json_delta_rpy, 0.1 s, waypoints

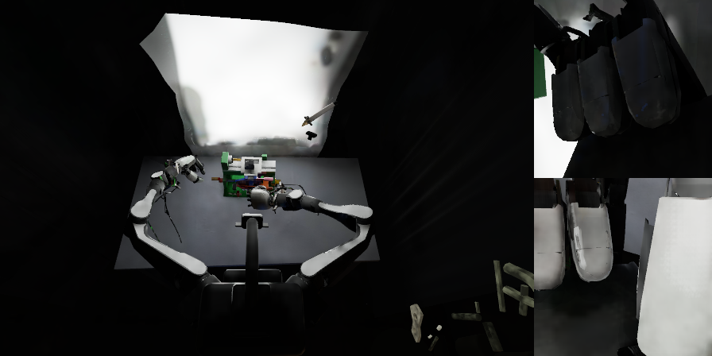R 426 -40 103, 20 0 -98, -4 -100 -1, 24, tips 40 99 68, 43 49 73, 26 76 4, 40 74 -8, 53 73 -26. L 535 258 114, -9 -94 -33, 99 -3 -17, 28, tips 36 -100 71, 36 -46 72, 20 -73 12, 33 -72 -2, 47 -71 -16. Camera -172 -18 1301, 51 -3 -86, -1 -100 2

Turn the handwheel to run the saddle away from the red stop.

{"right": {"position": {"x": -0.1, "y": 0.2, "z": -0.1}, "rotation": {"roll": 0.1, "pitch": 0.2, "yaw": -0.6}, "grip": 0.33, "thumb": {"thumb_x": 0.0, "thumb_y": 0.4, "thumb_z": 0.1}, "index": {"index_x": 0.0, "index_y": -0.7, "index_z": 0.2}, "middle": {"middle_x": -0.1, "middle_y": 0.0, "middle_z": -0.1}}, "left": {"position": {"x": 0.1, "y": 0.1, "z": 0.1}, "rotation": {"roll": -0.4, "pitch": 0.0, "yaw": -0.1}, "grip": 0.37, "thumb": {"thumb_x": 0.0, "thumb_y": 0.1, "thumb_z": 0.0}, "index": {"index_x": 0.0, "index_y": -0.6, "index_z": -0.2}}}
